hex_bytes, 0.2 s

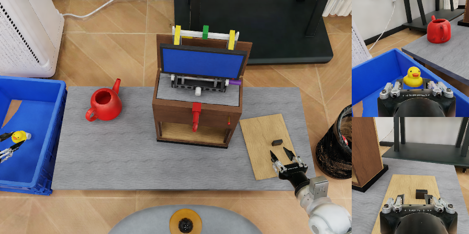R 345 1010 352, -19 49 85, 98 -1 22, 45. L -544 1012 400, 49 50 72, 76 16 -63, 43. Camera 1233, 0 90 43, 100 0 0

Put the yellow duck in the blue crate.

7DD84C80B7CD7FA81D8B17BC7A07E481B7D9803FFF
